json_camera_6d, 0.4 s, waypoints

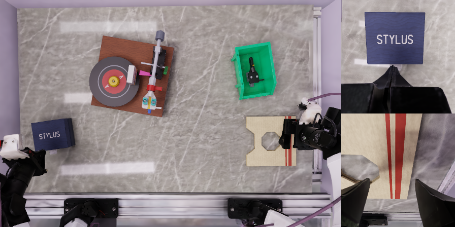R 435 95 810, 0 -11 99, 100 -1 0, 73. L -421 126 737, -8 -64 76, 99 -14 -1, 0. Camera 856, -1 0 -100
{"right": {"position": [0.435, 0.095, 0.810], "rotation": [-0.010, -0.994, -0.111, 1.000, -0.010, 0.000], "gripper": 0.073}, "left": {"position": [-0.421, 0.126, 0.737], "rotation": [-0.112, -0.757, -0.644, 0.990, -0.138, -0.010], "gripper": 0.000}}

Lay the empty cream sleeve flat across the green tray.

{"right": {"position": [0.438, 0.096, 0.810], "rotation": [-0.001, -0.996, -0.092, 1.000, -0.001, 0.003], "gripper": 0.073}, "left": {"position": [-0.421, 0.126, 0.737], "rotation": [-0.112, -0.757, -0.644, 0.990, -0.139, -0.010], "gripper": 0.000}}
